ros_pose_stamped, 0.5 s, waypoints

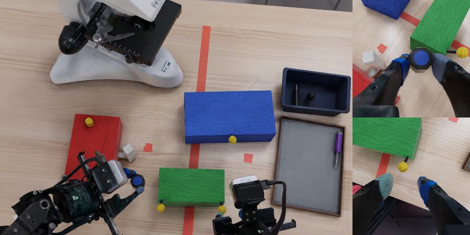R 150 -76 107, 44 25 -87, 30 -95 -12, 34. L 198 104 94, 45 -69 -56, -84 -55 0, 26. Camera 37 13 890, 35 3 -94, 9 -100 0
right_pose: {position: {x: 0.1500, y: -0.0763, z: 0.1065}, orientation: {x: -0.956, y: -0.135, z: -0.241, w: 0.096}}
right_gripper: {position: 0.0338}
left_pose: {position: {x: 0.1978, y: 0.1036, z: 0.0943}, orientation: {x: 0.778, y: -0.420, z: 0.411, w: 0.222}}
left_gripper: {position: 0.0258}

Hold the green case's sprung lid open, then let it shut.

right_pose: {position: {x: 0.1531, y: -0.0690, z: 0.1052}, orientation: {x: -0.966, y: -0.136, z: -0.206, w: 0.075}}
right_gripper: {position: 0.0337}
left_pose: {position: {x: 0.1980, y: 0.1042, z: 0.0941}, orientation: {x: 0.778, y: -0.420, z: 0.411, w: 0.221}}
left_gripper: {position: 0.0147}
